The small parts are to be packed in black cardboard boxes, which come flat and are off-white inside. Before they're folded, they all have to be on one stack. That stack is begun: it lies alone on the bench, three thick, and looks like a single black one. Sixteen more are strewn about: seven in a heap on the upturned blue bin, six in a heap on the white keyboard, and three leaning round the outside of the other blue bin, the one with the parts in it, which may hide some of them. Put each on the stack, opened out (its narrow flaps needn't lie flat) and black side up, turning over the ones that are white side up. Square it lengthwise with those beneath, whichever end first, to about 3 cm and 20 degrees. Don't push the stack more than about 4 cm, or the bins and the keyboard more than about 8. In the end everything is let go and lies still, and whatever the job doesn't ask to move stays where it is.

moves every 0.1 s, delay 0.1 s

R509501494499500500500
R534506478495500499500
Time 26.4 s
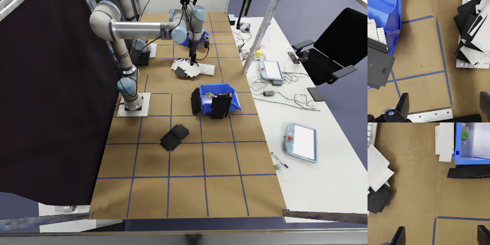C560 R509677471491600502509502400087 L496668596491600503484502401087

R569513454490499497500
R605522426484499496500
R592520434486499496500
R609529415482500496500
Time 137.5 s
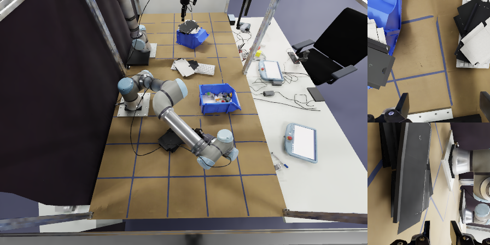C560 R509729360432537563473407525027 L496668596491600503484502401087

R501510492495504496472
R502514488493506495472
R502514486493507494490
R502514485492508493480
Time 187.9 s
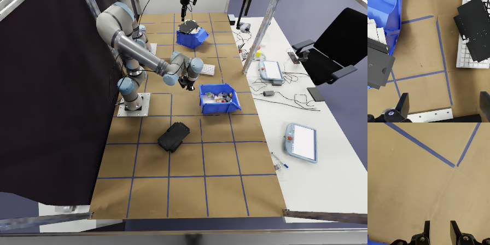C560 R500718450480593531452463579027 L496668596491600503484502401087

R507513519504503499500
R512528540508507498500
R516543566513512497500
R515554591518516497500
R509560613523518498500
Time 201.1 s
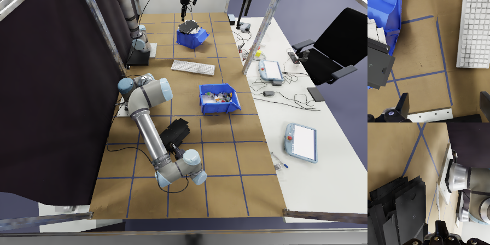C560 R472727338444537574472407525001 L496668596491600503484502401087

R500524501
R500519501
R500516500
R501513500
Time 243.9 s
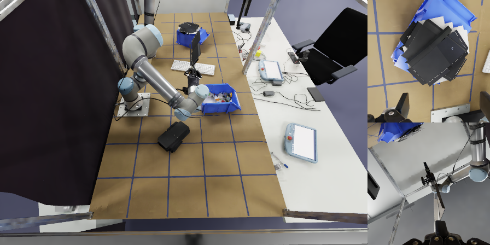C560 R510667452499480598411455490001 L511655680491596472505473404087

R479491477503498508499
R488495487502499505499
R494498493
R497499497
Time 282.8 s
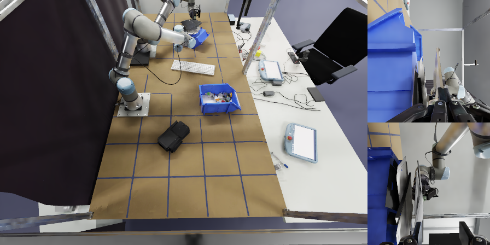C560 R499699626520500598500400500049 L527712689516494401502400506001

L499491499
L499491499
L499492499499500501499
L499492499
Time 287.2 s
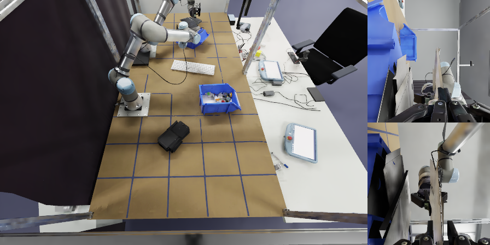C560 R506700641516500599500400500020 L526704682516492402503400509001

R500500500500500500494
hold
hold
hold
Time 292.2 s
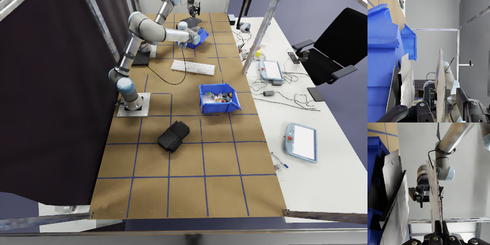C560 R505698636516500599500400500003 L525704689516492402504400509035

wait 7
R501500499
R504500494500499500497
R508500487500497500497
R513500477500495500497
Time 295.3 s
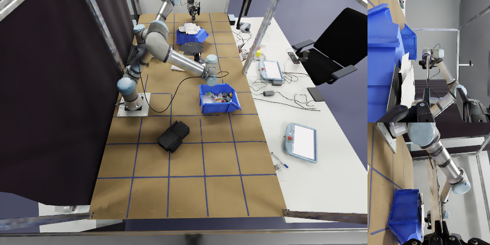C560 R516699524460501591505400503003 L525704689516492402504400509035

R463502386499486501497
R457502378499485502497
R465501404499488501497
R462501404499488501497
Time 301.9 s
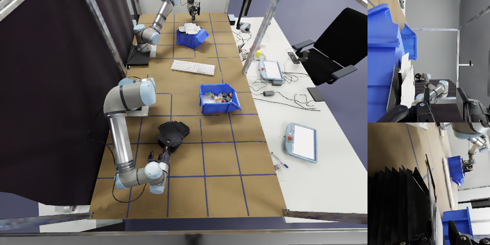C560 R470731344511527596521405524025 L525704689516492402504400509035

R486500492481500515500
R483500490486500511500
R481499488491500507500
R481499488495500504500
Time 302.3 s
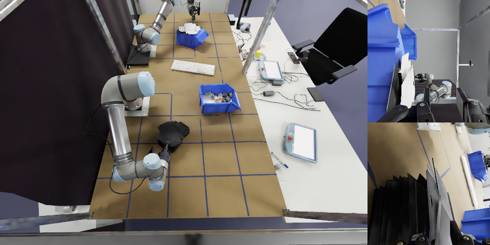C560 R467731342506543590533414538027 L525704689516492402504400509035

R481499489497500503500
R483499489498500502500
R484499490
R485498490
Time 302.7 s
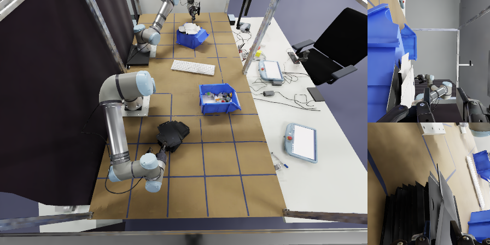C560 R463731339505545589535416541027 L525704689516492402504400509035

R486499491498500501500
R488499492
R487494494499500501508
R487490495499500501508
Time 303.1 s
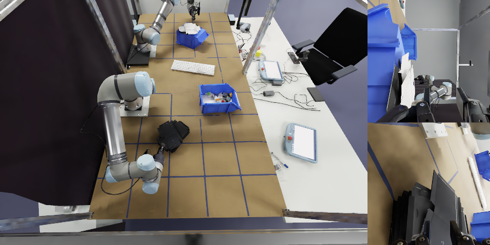C560 R460731337505546588536417542027 L525704689516492402504400509035

R486485496499500500508
R485481496499500500508
R487483497
R491487498
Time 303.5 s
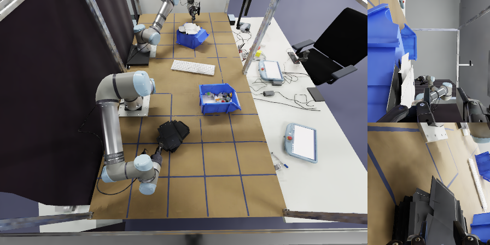C560 R457729336505547588536417542035 L525704689516492402504400509035

R494492499
R496495499
R498497500
R499498500
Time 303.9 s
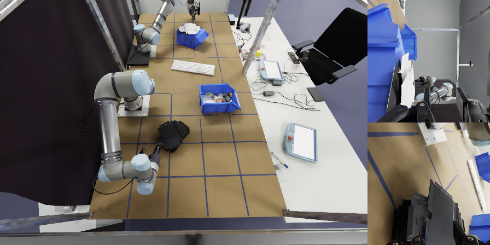C560 R455726336505547588536417542035 L525704689516492402504400509035

hold
hold
hold
hold
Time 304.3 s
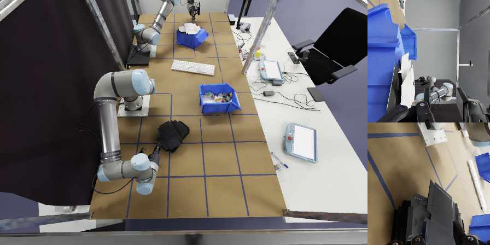C560 R455726336505547588536417543035 L525704689516492402504400509035

hold
R498501501501501500500
R494503503501504498500
R486506507501509497500
R479509512501515494500
R471512517501520492500
R466515524500526490500
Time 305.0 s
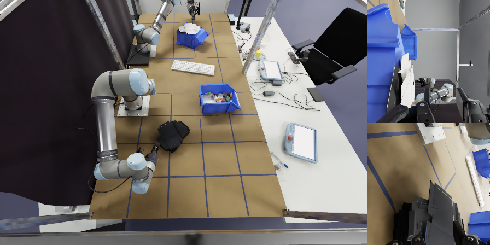C560 R452727337511546588537416540035 L525704689516492402504400509035

R464518530500530488500
R464519536499534486500
R467519541498537485500
R472519545497539485500
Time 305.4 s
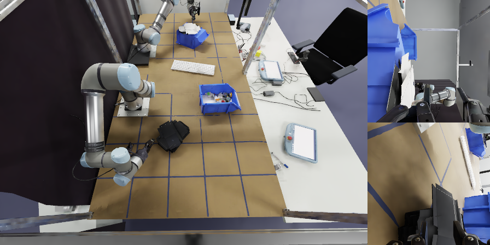C560 R443731344536544582537412531035 L525704689516492402504400509035

R479518547495540485500
R486517547494540486500
R494515545493539487500
R500513542493537488500
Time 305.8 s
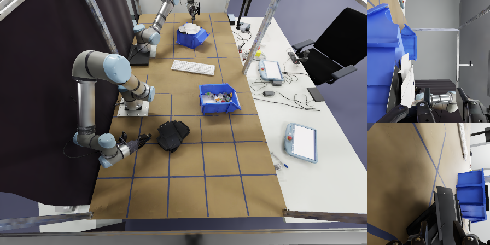C560 R437735355566540564534409522035 L525704689516492402504400509035

R505510536493534490500
R508508530494530491500
R509506523495524493500
R508504516496518495500
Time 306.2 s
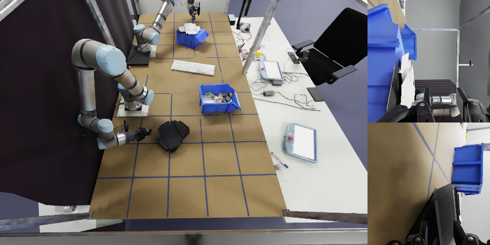C560 R437738364584536540531407517035 L525704689516492402504400509035

R506502510497512497500
R504501506498507498500
R502501503499504499500
hold
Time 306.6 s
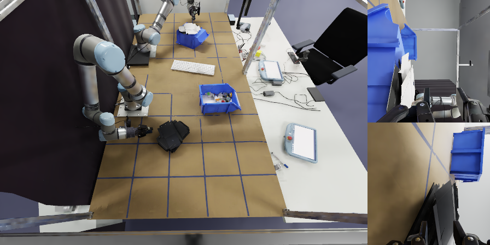C560 R439739367590534529530406516035 L525704689516492402504400509035

hold
hold
hold
hold
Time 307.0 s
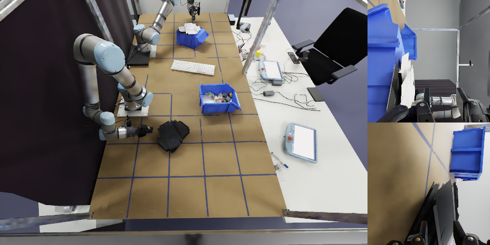C560 R439739367590534527530406516035 L525704689516492402504400509035

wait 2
R506501501
R511503503
R516505505
R520506506
R520506506
R521507507
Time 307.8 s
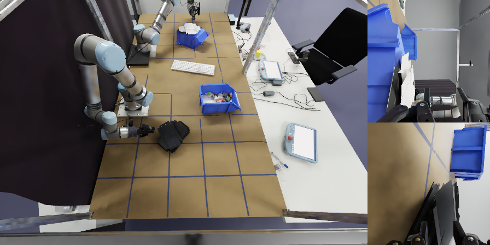C560 R442740368590534527530406516035 L525704689516492402504400509035

R521507507
R522508507
R522508507
R520507506
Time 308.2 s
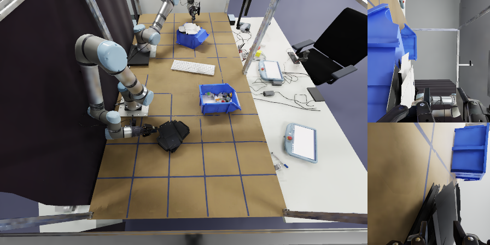C560 R447742370590534527530406516035 L525704689516492402504400509035

R516506505
R512505504
R509504503501500500477
R507503503501500500477
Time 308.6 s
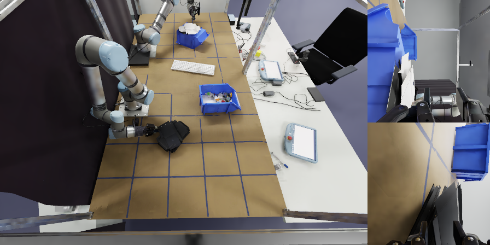C560 R451743371590534527530406516035 L525704689516492402504400509035

R505502503501500500477
R505501503
R502495502502500497480
R500488501503500494494
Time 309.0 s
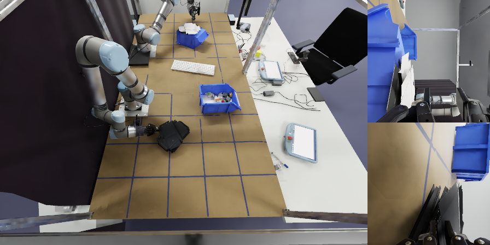C560 R453743371590534527530406516013 L525704689516492402504400509035

R500483501505500491493
R500479499505500490493
R501482499504500492489
R501486499503500494492
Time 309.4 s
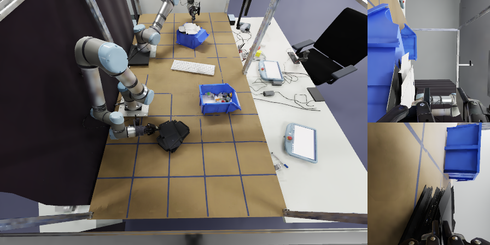C560 R453740372592527528525404513007 L525704689516492402504400509035

R500485499502500495493
R498483499502500495495
R497480498503500495500
R496477498503500495500
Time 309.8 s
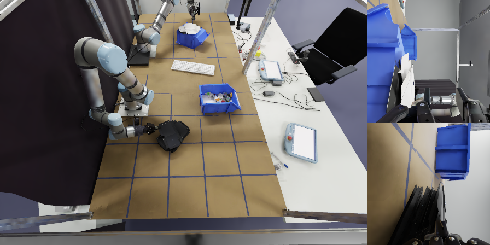C560 R453736372593522529520403510001 L525704689516492402504400509035

R496478498503500495500
R495477498503499495500
R495477498502499495498
R495476497502499495498
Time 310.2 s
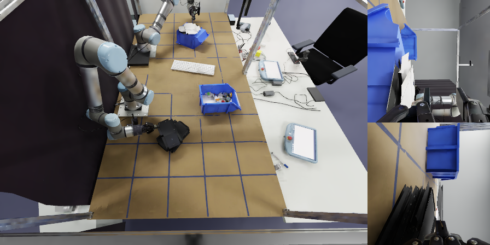C560 R452731371594517529516402508001 L525704689516492402504400509035

R495476497502500495499
R496478497502500495499
R497483498502500497499
R498489499
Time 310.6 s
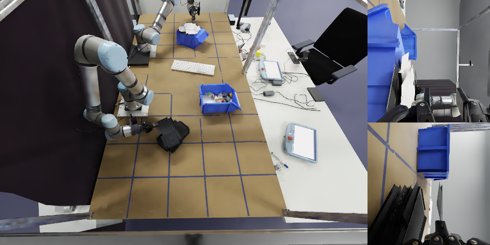C560 R451726370595513530511401506001 L525704689516492402504400509035

R498494500
R499497500
hold
hold
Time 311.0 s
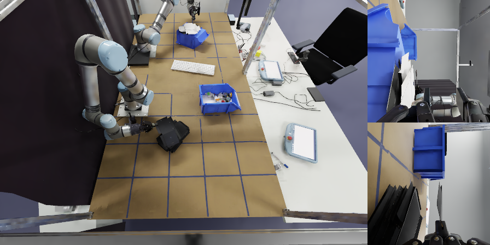C560 R451724370595511530510401505001 L525704689516492402504400509035

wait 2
R499500500500499500499
R498500499499495500499
R497500499498489500499
R495500498497481501499
R494500496496474502499
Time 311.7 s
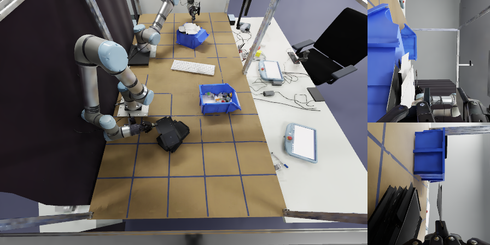C560 R450723370593512534510401506001 L525704689516492402504400509035

R493500493494466502499
R493501489493460502499
R494501484492454502499
R496502479492449502499
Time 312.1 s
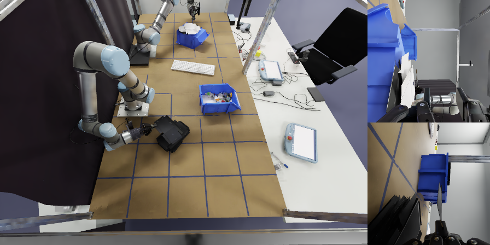C560 R448723369581515556509401514001 L525704689516492402504400509035

R499502473491445502499
R505503468491442502499
R511503464491440502499
R519504460491439501499
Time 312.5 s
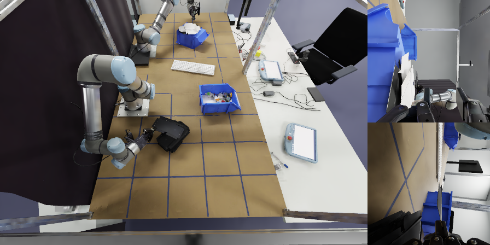C560 R448723363549522584503403524001 L525704689516492402504400509035

R527504459491439501499
R534503458492440501499
R541503460492443501499
R545502463493446501499
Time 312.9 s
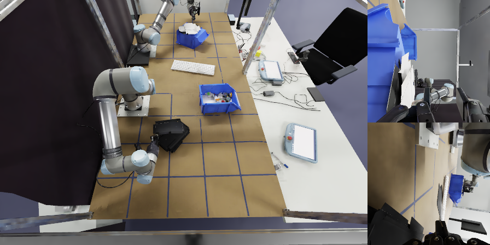C560 R453724353501529596490405529001 L525704689516492402504400509035

R548502467493451501499
R548502472494456501499
R545502478495462500499
R538501484496469500499
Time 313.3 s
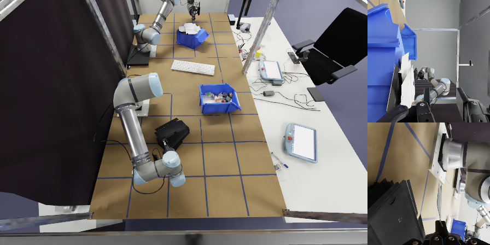C560 R464724345462535586478407528001 L525704689516492402504400509035

R529501489498478500499
R519501494499486500499
R511502497500492500499
R506502499500496500499
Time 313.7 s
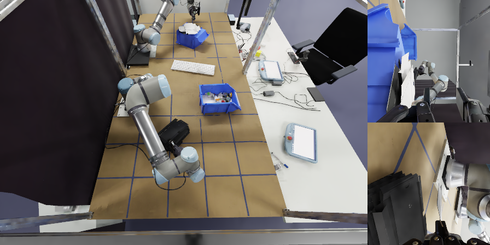C560 R471724341445537575472407525001 L525704689516492402504400509035

R503502500
R502502500
R501502500
hold
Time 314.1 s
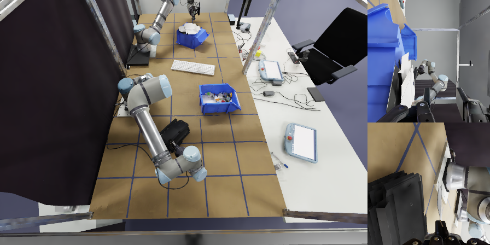C560 R472724341443537574472407525001 L525704689516492402504400509035

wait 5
R500506500
R500512500
R501517501
R501521501
